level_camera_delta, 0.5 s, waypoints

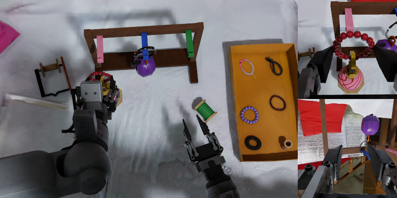R 116 1066 293, -33 13 94, -94 0 -33, 39. L -124 963 375, 1 51 86, 100 -5 2, 60. Camera 1229, 0 95 32, 100 0 0

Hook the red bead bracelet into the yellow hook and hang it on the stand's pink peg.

R500499501500500500501 L497515505500497500459
